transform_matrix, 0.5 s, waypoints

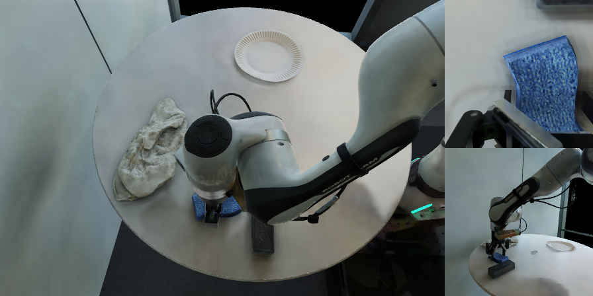R 589 146 10, -1 0 -100, -1 100 0, 77. Camera 551 349 717, 4 -45 -89, -100 -9 0
matrix: -1.000 -0.011 -0.006 0.589 -0.011 1.000 -0.003 0.146 0.006 -0.003 -1.000 0.010; gripper: 0.077

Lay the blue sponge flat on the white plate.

matrix: -1.000 -0.011 -0.003 0.586 -0.011 1.000 -0.004 0.145 0.003 -0.004 -1.000 0.013; gripper: 0.023
